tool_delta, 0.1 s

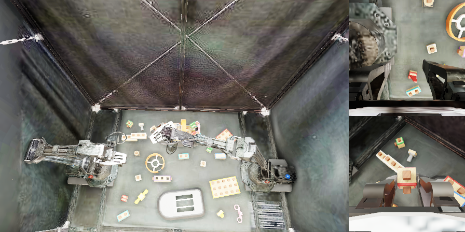R -112 1012 411, -51 77 39, 74 15 66, 30. L -309 1029 226, 0 100 -1, 100 0 -3, 53. Camera 1228, 0 90 44, 100 0 0

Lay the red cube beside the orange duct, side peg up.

R488466507505499478470 L500500500500500500500
